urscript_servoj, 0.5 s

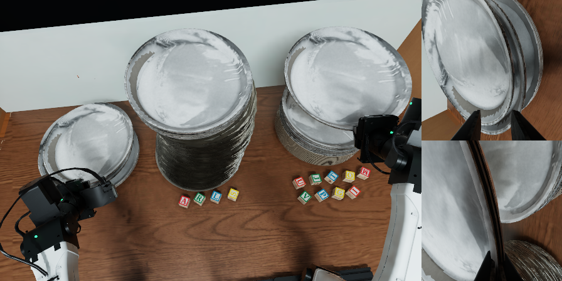R joints -26 79 96 -63 -16 73, 335 -363 354, 71 -8 -70, -70 2 -72, 4. L joints 22 67 58 -40 13 99, 312 345 218, 68 6 -74, -72 -15 -68, 24. Camera 54 11 912, 46 -3 -89, -10 -99 -2
servoj([-0.4619, 1.3829, 1.6825, -1.1043, -0.2791, 1.2720]) # right
rq_move(243) # right
servoj([0.3890, 1.1721, 1.0057, -0.6915, 0.2294, 1.7245]) # left
rq_move(188) # left

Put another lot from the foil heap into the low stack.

servoj([-0.3441, 1.4962, 1.3410, -0.7535, -0.0526, 1.5528]) # right
rq_move(254) # right
servoj([0.3837, 1.3482, 0.9286, -0.4994, 0.1630, 1.6496]) # left
rq_move(190) # left
